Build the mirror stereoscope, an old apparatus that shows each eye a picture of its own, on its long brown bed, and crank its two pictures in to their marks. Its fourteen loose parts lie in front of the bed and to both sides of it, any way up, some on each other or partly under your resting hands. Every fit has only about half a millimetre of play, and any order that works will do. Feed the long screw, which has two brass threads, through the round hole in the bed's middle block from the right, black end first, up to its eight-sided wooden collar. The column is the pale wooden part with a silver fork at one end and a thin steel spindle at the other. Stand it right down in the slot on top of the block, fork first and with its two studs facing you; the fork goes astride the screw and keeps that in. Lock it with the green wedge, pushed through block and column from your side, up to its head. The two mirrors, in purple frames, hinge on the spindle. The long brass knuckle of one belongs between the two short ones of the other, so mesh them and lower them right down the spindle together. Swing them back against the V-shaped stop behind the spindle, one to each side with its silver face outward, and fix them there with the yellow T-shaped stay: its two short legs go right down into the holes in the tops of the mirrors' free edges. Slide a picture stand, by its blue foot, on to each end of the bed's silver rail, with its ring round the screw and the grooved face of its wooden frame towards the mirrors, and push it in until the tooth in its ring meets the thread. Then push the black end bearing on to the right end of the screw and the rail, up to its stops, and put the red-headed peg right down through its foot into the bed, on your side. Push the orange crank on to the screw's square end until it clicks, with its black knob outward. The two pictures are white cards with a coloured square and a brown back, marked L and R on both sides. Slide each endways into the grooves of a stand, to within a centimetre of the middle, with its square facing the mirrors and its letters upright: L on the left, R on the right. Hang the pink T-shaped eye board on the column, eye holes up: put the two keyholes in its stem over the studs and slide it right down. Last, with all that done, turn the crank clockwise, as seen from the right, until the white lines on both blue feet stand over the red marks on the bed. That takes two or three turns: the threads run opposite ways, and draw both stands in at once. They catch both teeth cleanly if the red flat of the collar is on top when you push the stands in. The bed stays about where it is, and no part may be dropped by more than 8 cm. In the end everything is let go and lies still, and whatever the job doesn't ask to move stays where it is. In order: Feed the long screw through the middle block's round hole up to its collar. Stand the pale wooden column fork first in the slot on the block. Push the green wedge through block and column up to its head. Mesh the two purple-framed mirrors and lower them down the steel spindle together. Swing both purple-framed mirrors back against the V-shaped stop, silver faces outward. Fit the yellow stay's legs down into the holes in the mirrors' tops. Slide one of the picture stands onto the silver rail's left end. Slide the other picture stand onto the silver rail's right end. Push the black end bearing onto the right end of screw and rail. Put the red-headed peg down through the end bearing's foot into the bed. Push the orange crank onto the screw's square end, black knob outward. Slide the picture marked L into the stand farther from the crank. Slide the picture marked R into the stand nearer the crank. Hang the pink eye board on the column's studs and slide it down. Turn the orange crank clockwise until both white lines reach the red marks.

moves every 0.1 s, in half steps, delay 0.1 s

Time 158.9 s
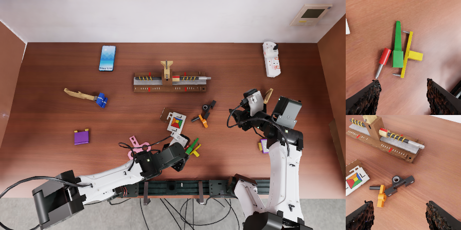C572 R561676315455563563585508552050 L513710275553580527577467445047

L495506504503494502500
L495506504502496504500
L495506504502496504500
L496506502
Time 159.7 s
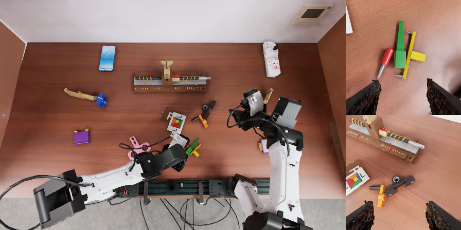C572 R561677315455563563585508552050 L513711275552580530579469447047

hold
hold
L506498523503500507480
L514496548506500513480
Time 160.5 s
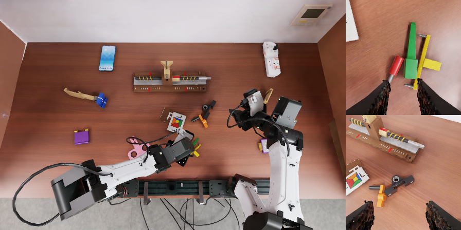C572 R561677315455563563585508552050 L514716281538588528583481447027

L527502492505506511500
L531498487504506508500
L526492498
L519494503
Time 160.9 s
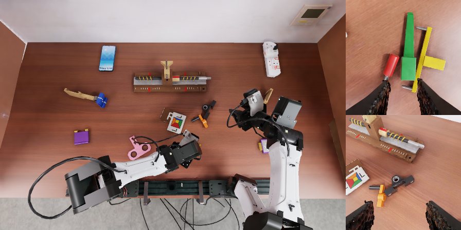C572 R561677315455563563585508552050 L516720278531591527582489444027

L514496507504498498500
L514502504
L514504504503498499500
L511508502
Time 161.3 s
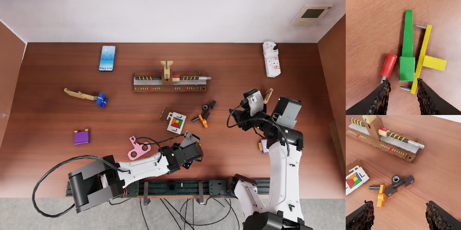C572 R561677315455563563585508552050 L517721278529592528582491444027

L508508503502500501500
L508504503
L508500503
L508498503
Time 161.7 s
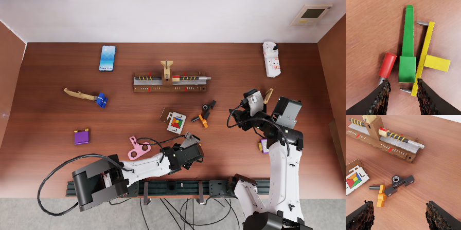C572 R561677315455564563585508552050 L517723278528592528582492444027

L509496504
L509496504
L508496503
L507496504
L507496504
L505496503
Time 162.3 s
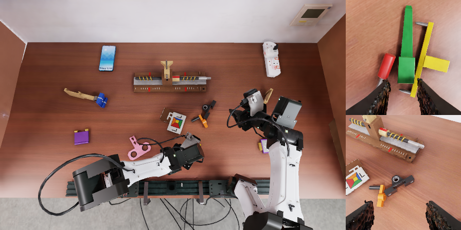C572 R561677315455564563585508552050 L517723278528592528582492444027

L505496503
L505496503
L505496503
L505496503
L505496503
L503496502
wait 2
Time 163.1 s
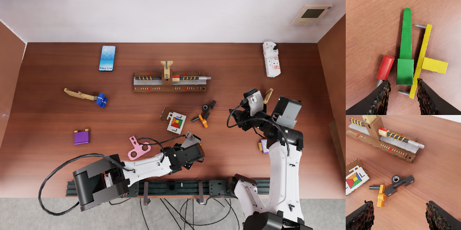C572 R561677315455564563585508552050 L518723278528592528582492444027

L498500506498498499500
L495502511496498499500
L499504504
L503504499498500499500
L502504497
L501504496
L498506496
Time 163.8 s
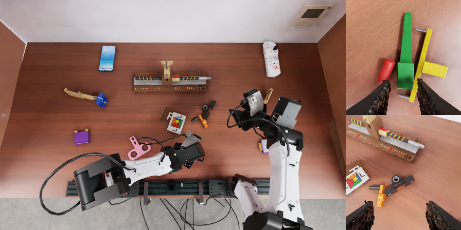C572 R561677315455564563585508552050 L518723279529591529583491445027

L497508498
L497508498
L497510498
L497510498
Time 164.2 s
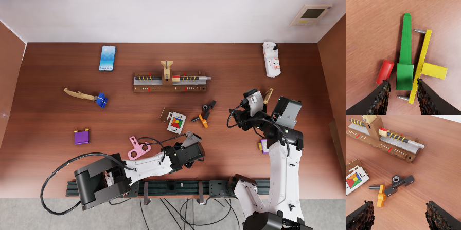C572 R561677315455564563585508552050 L519723279529591529583491444027

L497508498
L497508498
L497508498
L497508498
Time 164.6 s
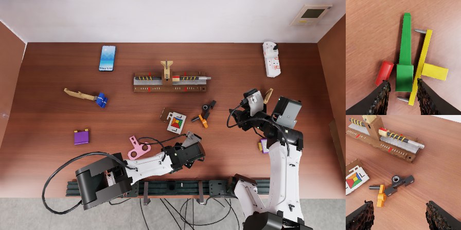C572 R561677315455564563585508552050 L519724279529591529583491445027

L497508498
L498508496
L498508496
L497508498
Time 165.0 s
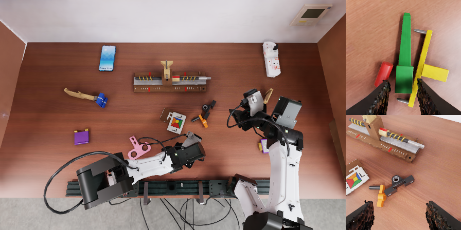C572 R561677315455564563585508552050 L519724279529591529583491445027

L497508498
L497508498
L497508498
L495508497
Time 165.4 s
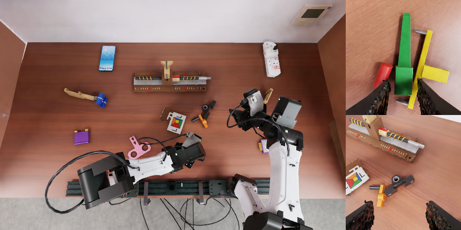C572 R561677315455564563585508552050 L519725279529591529583491444027

L497508498
L497508498
L495510497
L497508498
